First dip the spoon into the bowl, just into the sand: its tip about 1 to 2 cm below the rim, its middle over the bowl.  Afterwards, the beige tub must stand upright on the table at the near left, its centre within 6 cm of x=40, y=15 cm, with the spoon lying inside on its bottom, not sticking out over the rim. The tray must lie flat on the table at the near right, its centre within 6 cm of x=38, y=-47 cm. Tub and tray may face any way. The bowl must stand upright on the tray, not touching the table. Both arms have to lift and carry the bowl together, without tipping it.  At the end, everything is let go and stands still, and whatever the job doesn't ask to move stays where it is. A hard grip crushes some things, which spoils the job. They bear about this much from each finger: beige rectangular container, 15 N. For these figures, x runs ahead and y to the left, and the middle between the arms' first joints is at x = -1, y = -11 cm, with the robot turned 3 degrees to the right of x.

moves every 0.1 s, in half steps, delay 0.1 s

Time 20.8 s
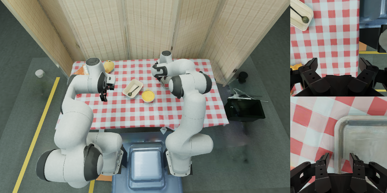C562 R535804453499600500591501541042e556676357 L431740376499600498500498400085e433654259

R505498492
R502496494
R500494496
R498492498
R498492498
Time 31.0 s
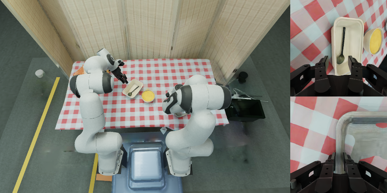C562 R554810383500600501592500539014e560652326 L453793438548582469569443455042e429675357

hold
hold
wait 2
R498500498500500500527 L502504496
R498498500500500500527 L504508498
R498498500500500500527 L508524497498500498500
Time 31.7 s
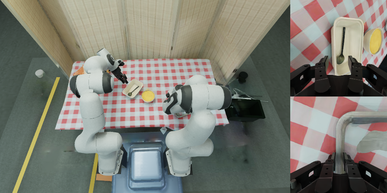C562 R554811382500600500592500539024e560652326 L453793438548582469569443455042e429675357

R500498504500500500518 L514538497
R500490506500500500509 L518550495
R500484506 L522558496
R497452508 L524560496
R495422508502504502500 L525558494
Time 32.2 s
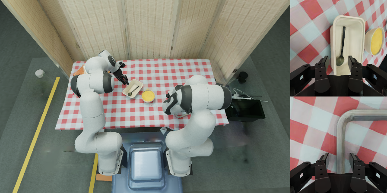C562 R554811382500600500592500539042e560652325 L455797436549581467568441456042e430677358

R479402518502514506492 L525556492
R468392526501526512492 L525554490
R443402536501542520495 L523550492
R420418548500554528500 L521546492
R401432559500562532500 L514536495
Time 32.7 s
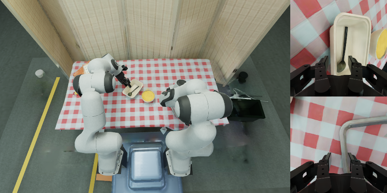C562 R549797386493600501597507525034e556648312 L459804434549580467568440458042e431679360

R391444564499568536500 L508528499
R389452564497570538500 L504520502
R389456564497570538500 L502516504
R397472559495562534500 L502516504
R406486553496554530500 L502516502
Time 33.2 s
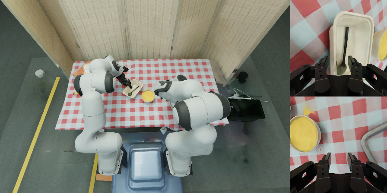C562 R533788396475596510595527486034e553647309 L461807433549581467568441457042e431680361

R423510544496540522500 L502512500502500500472
R437530539497528516500 L500508500500500500472
R453538533497518510500 L498502500500500500475
R464540529497512508500 L498500502500500500484
R474528526498508506500 L498494502500500500492
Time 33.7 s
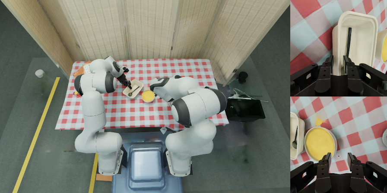C562 R522789400467593514587536467034e552649314 L461809433550581468568441456018e432680361

R480516523 L498488502
R482506521 L498466502
R485500519 L498442502
R485498519 L498430500
R485498517 L498426496
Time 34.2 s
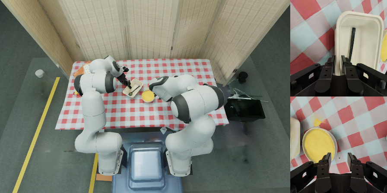C562 R521792401466593514586536465034e552650319 L461807434550581469568442455014e432679361

R487500515 L499442492
R491502509 L499460488494498502500
R496504506 L497476484492498503500
L497486482492498503500
L497488482492498503500
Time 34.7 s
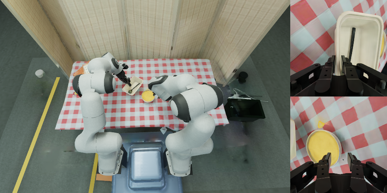C562 R519792403465593515585538464034e552650320 L461800436550581470567442454014e432676358

R504500500 L497486484494498504500
R504498498 L497486488494498504500
L497488490
L496492494
L496498496
